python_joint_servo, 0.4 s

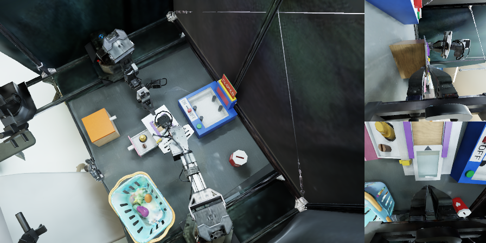R joints -11 7 14 1 66 -16, 65 -95 123, -1 3 -100, 100 10 0, 0. L joints 12 30 68 6 -99 -89, 47 94 94, 10 -100 0, 0 0 100, 4. Camera -33 -301 1193, 15 26 -95, 86 -50 0
right.servo_j([-0.193, 0.130, 0.241, 0.019, 1.151, -0.282])
right.gripper.move(0.000)
left.servo_j([0.213, 0.530, 1.183, 0.104, -1.734, -1.553])
left.gripper.move(0.004)

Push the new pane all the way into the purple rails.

right.servo_j([-0.194, 0.144, 0.252, 0.019, 1.127, -0.278])
left.gripper.move(0.000)
